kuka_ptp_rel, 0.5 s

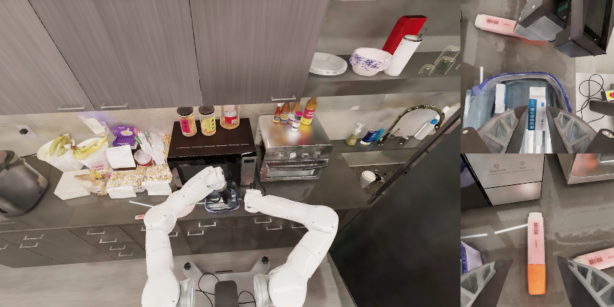R joints 13 -42 -24 -111 143 7 -65, 510 -178 70, 56 -10 -82, -18 -98 0, 46. L joints 6 -72 -8 -70 -21 51 -70, 489 -55 82, 1 -36 -93, -100 -3 0, 17. Camera -96 -18 1129, 67 -4 -74, -6 -100 -1

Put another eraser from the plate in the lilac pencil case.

R: GRIP(45.9)
L: PTP_REL {A1 10.07, A2 5.03, A3 -5.98, A4 -2.70, A5 -3.28, A6 -7.88, A7 7.65}
L: GRIP(0.0)
